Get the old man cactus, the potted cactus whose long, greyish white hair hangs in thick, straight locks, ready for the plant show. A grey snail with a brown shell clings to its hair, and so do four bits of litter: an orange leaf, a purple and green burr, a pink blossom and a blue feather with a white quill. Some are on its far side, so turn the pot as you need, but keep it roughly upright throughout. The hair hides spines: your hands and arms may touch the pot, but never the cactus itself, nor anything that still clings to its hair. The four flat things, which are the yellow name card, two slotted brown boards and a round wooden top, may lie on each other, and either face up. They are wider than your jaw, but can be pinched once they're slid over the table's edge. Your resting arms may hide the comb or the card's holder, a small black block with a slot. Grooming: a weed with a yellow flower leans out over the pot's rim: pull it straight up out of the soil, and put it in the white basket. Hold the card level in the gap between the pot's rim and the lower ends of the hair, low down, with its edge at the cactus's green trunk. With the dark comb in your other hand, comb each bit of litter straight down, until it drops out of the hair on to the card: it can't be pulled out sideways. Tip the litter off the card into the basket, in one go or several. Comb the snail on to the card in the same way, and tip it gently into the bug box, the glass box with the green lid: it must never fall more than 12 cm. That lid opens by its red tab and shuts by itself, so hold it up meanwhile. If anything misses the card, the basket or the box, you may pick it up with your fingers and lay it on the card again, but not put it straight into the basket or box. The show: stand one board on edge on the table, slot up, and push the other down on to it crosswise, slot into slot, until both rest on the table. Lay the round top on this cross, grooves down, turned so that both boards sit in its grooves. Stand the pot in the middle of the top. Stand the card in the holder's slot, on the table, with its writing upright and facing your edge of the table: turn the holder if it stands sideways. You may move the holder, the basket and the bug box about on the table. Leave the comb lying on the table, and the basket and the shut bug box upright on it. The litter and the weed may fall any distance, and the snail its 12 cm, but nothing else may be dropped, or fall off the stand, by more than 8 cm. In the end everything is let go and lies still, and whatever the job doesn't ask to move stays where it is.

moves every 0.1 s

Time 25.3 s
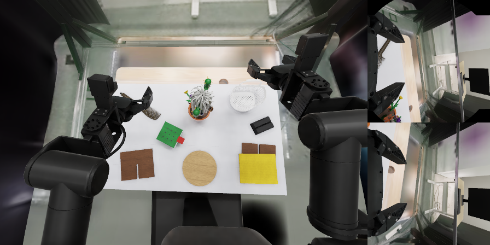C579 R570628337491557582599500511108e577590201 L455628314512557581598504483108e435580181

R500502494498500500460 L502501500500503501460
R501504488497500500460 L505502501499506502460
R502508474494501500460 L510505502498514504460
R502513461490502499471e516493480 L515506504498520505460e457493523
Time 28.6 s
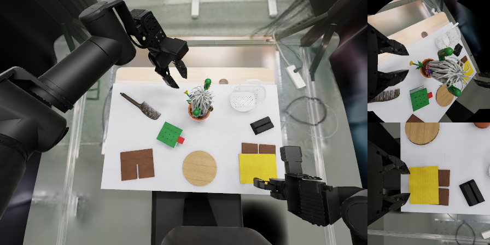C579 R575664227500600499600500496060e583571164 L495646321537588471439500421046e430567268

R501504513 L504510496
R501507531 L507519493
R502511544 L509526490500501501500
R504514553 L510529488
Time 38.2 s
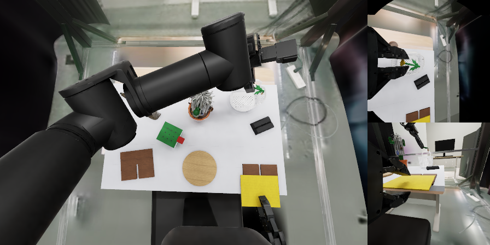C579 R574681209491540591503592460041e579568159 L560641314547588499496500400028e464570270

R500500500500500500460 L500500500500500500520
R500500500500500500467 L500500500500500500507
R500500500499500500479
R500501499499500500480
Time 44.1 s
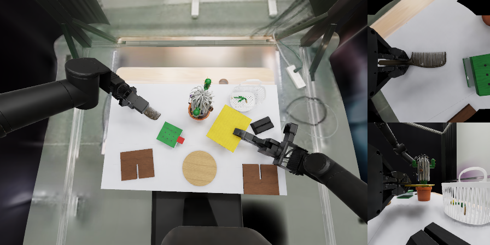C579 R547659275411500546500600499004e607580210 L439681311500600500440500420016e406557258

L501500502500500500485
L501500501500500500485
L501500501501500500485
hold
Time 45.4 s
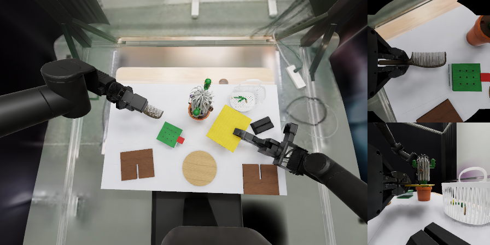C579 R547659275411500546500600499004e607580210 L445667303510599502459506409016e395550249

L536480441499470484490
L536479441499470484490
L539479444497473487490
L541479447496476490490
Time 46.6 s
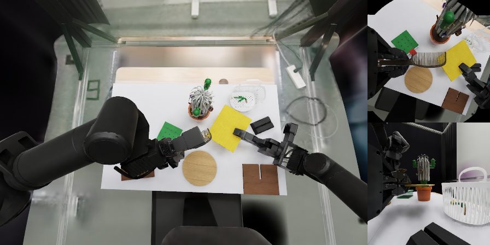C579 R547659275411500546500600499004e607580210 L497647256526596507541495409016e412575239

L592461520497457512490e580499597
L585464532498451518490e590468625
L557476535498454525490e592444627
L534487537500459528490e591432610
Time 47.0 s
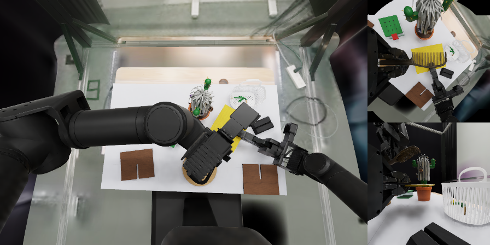C579 R547659275411500546500600499004e607580210 L528635261523597510573490432016e432572262

L514495535502467526490e576438582
L504499532505476521490e559449555
L499500523506488512490e532470526
L499500510503498503490
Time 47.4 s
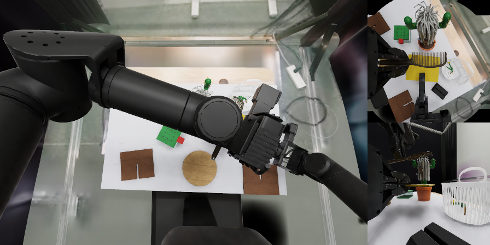C579 R547659275411500546500600499004e607580210 L531634269499599516588509454016e451558281

hold
hold
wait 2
R496501503 L495499504
R491502507 L489499507
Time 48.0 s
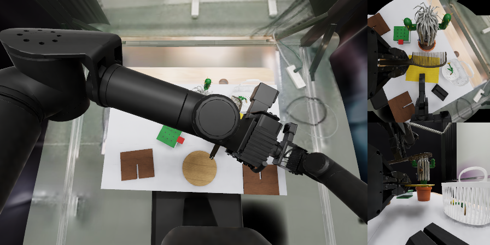C579 R546659276411500546499600499004e606581210 L530634270499599516588509454016e449556282

R484502513 L484499511e488480510
R479503517501500499496 L482499512e487475512
R478502518 L482498514
R480502516 L485499509
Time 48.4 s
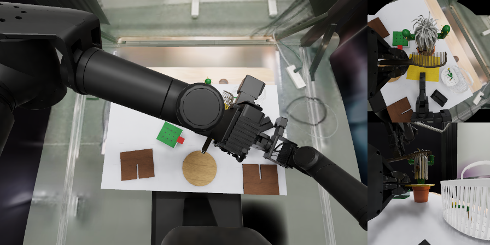C579 R538661282411500546500600500004e602583213 L523634275499599516588509454016e444550285

R486502512 L492505504
R490501508 L495511501e503489506
R496501503 L498515500e507490506
L498515502
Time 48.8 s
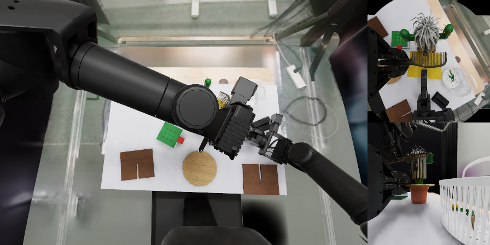C579 R534661285411500546500600500004e600584215 L521638275499599516588508454016e444547286

L499517501
L499518500
L499518500
L500517500
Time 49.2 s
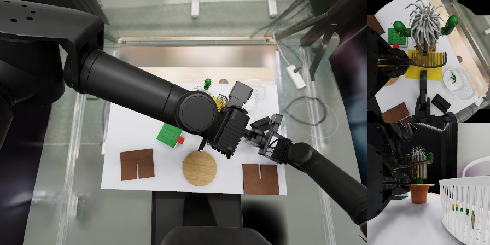C579 R534661285411500546500600500004e600584215 L521645275499599516588508454016e445550285

L499517500
L499517499
L499514499
L499512499
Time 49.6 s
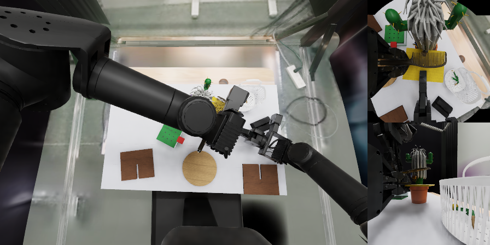C579 R534661285411500546500600500004e600584215 L521651276499599516588509454016e446552284

L500509500
L501507499
L506503497
L509500495
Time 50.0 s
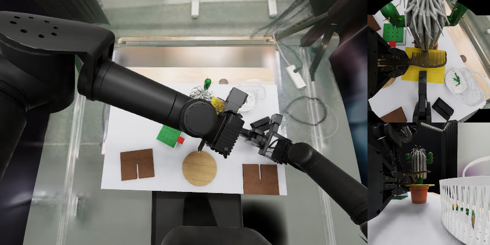C579 R534661285411500546500600500004e600584215 L522653275499599516588509454016e448553283

L518491490
L525484487
L530478486
L529476486
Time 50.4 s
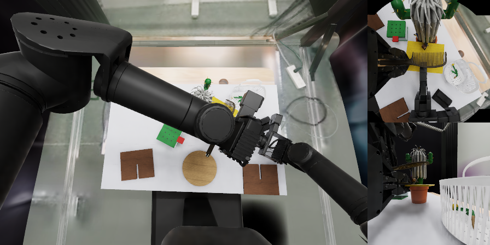C579 R534661285411500546500600500004e600584215 L530647271498599517588510454016e454554283

L522481489e515503498
L515488492e510502499
L507495496
L505497498
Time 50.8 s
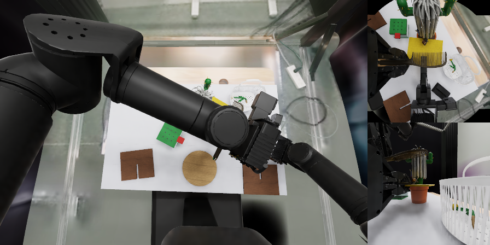C579 R534661285411500546500600500004e600584215 L534643268498599516588509454016e458554283

L503498500
L502498500
L502498500
L502498500
L502498500
L502498500
L502498500
L502499499
hold
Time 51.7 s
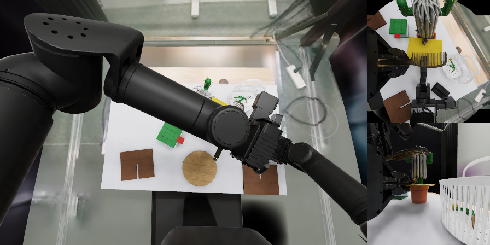C579 R534661285411500546500600500004e600584215 L535643268499599516588509454016e458554283

hold
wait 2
R499500497
R499500495
R499500492
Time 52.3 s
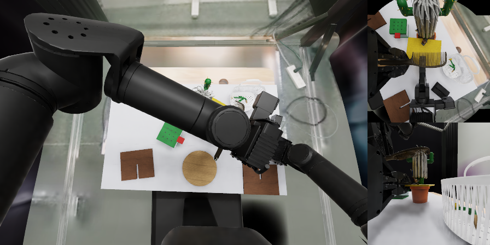C579 R534661284411500546500600500004e600584214 L535643268499599516588509454016e458554283

R498499492
R498499493
R499498494
R500498497
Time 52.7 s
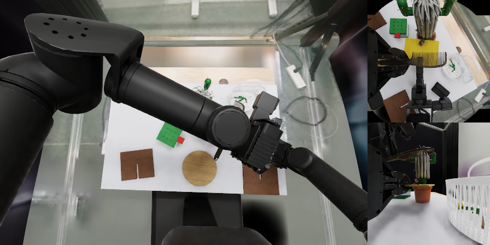C579 R534661281411501545501600500004e601584212 L535643268499599516588509454016e458554283

hold
hold
hold
hold
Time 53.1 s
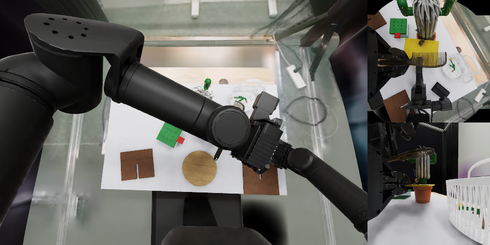C579 R534661281411500546500600500004e601584212 L535643268499599516588509454016e458554283

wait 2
R505500497
R509499494
R518499488
R523498484
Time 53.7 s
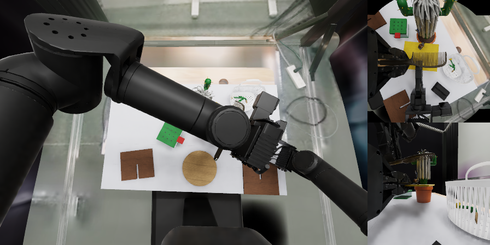C579 R539660277411500546500600500004e604583210 L535643268499599516588509454016e458554283

R529500482 L495503497
R531500482 L490505493499500500490
R532502483499499500496 L475513483496500500490e482503499
R531504484 L465519476495499500490e473506496
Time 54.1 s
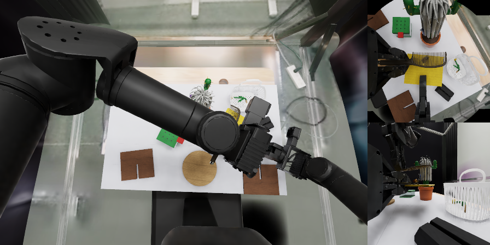C579 R551660270411499545499600500004e608580208 L530646264500599513588506454016e453556282

R522504489499498500496 L453525469495499501490
R514502494 L450527463494500500490
R506501499 L447528461493500501490
R502501499 L449527463493499501490
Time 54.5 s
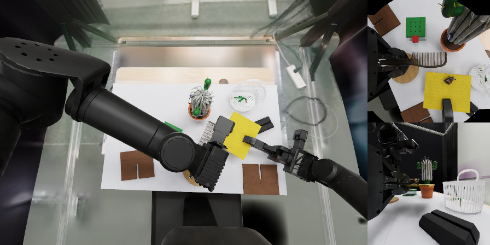C579 R556661268410500544499600500004e609579210 L511656250500600506589502454016e438559278

L457523468494500501490
L464519473495500501490
L476512483
L483508488
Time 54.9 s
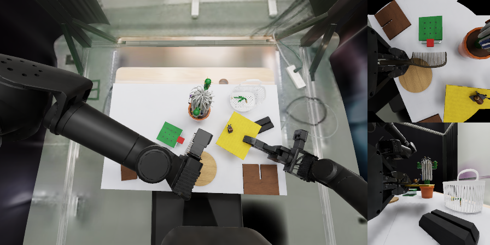C579 R556661268410500544499600500004e609579210 L499662242500600501589500454016e429561274

L493504494
L496502497
L498501500
L498501500
L498501500
L498501500
L498500500
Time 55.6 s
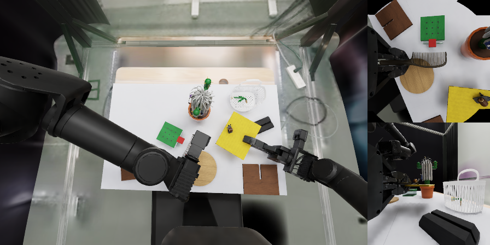C579 R556660268410500544499600500004e609579210 L498663240500600500589500454016e429561273

hold
hold
hold
L498507500
L496513500
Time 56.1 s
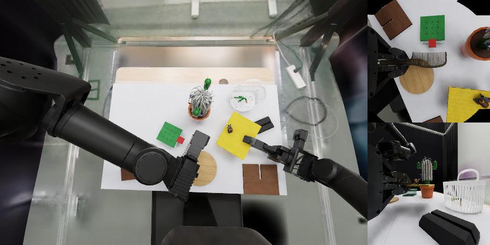C579 R556660268410500544499600500004e609579210 L497665241500600500589500454016e428561273

L493521501499500500490
L493526501
L488518505
L484508506
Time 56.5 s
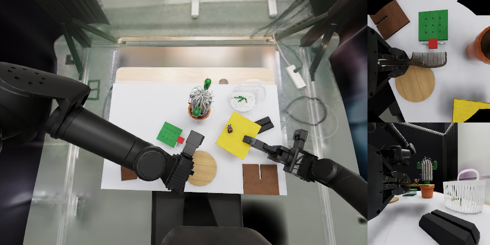C579 R556660268410500544499600500004e609579210 L493672242500600499589499454016e427562272

L484501508
L487498507
L493489504
L497482502e487493497
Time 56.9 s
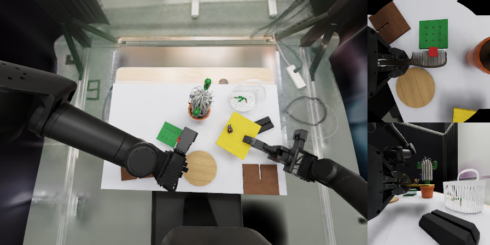C579 R556660268410500544499600500004e609579210 L489670244500600499589500454016e423558272

L497476503e484491497
L497473504
L493473506
L491474508
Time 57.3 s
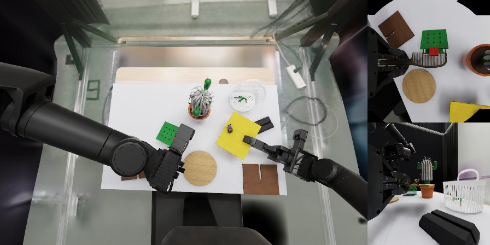C579 R556660268410500544499600500004e609579209 L486659245500600499589500454016e416553271

R494500497 L487476510
R489501493 L485477511
R479500486 L481480512
R471501481 L480483512
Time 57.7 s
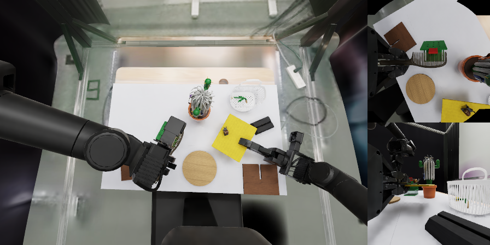C579 R550661265410500544500600500004e608579206 L479651249500600499589499454016e408545270

R467500477 L483488510e481486489
R468500477 L487492508e485492489
R467500480 L495496505
R465500483 L500499503
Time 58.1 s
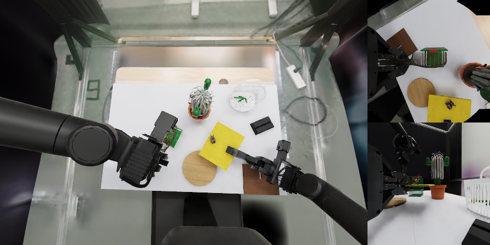C579 R537662257410500544500600500004e605580199 L475648251500600499589500454016e403541266

R463500487
R462500491
R462500498
R462500503
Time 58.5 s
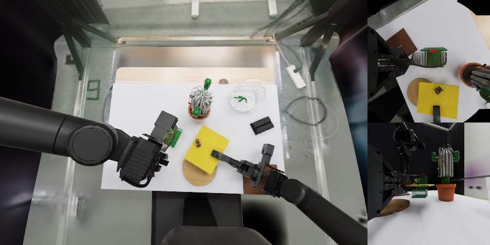C579 R522663254410500544500600499004e599582196 L475648251500600499589500454016e403541266

R463499510
R464498516
R466498517e477510504
R467500516e477510505
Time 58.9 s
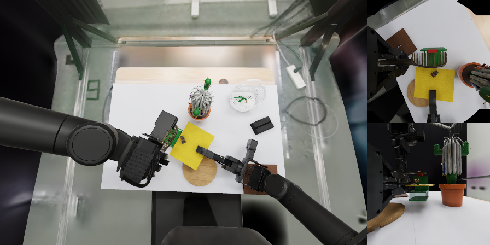C579 R508663259410500543500600499004e592586197 L475648251500600499589500454016e403541266

R478500514
R486500510
R494501504
R497500501
